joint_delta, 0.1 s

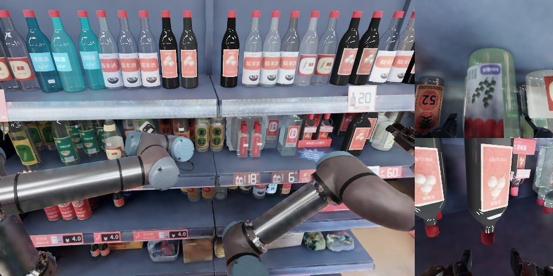R joints -7 -44 62 -161 37 -30, 275 -946 178, 84 38 37, -41 91 0, 54. L joints 17 -89 95 -75 -20 -111, 502 -20 90, 86 40 -31, -42 91 0, 81. Camera -360 -105 538, 87 -17 -46, -19 -98 0

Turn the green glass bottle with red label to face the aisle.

R500500500500500500499 L505552411690473334501
